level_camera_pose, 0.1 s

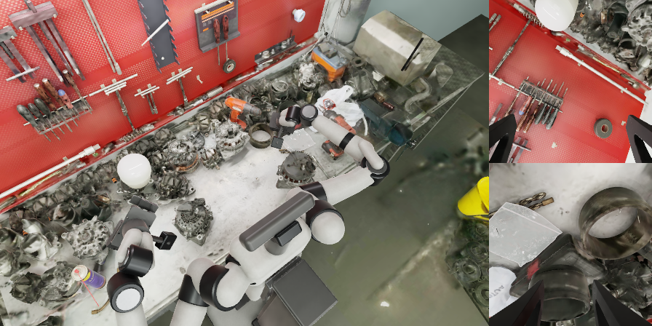R 173 1063 802, 1 95 31, -96 -8 27, 39. L -289 778 301, -47 62 63, -48 42 -77, 89. Camera 1232, 2 86 51, 100 -2 0
R543766450501595531404492527039 L428694325453562563452542423089

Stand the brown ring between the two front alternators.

R543768453503595531404494529040
